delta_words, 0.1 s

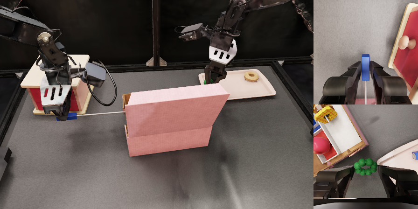R 150 434 543, -18 98 -6, 36 12 92, 45. L -233 460 451, 0 100 0, -16 0 99, 14. Camera 530, 0 69 73, 100 0 0

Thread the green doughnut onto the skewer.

R left 24 up 12 near 19 tipaway 3 ccw 5 tipleft 10 close 45 L close 14
